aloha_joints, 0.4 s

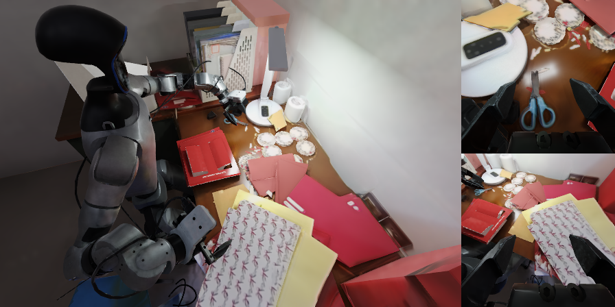R joints 29 -37 -70 -46 34 67 68, 160 -282 181, 75 33 -58, 37 -93 -5, 82. L joints -49 53 -35 27 -30 32 -47, 382 177 46, 46 -51 -73, -73 -68 2, 82. Camera 150 -427 647, 18 57 -80, 95 -30 0
[-0.851, 0.930, -0.605, 0.473, -0.523, 0.556, -0.820, 1.00, 0.500, -0.651, -1.218, -0.801, 0.587, 1.174, 1.193, 1.00]

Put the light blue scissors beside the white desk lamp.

[-0.911, 1.009, -0.727, 0.607, -0.615, 0.475, -0.828, 1.00, 0.500, -0.651, -1.218, -0.801, 0.587, 1.174, 1.193, 1.00]
